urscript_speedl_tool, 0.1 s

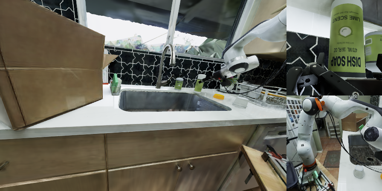R 558 105 837, -45 58 67, -82 2 -57, 88. Camera 460, 3 33 94, 100 -10 0

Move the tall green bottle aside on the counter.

speedl(in_tool([0.004, -0.001, -0.002, 0.00, 0.00, 0.00]), a=5)
rq_move(0)
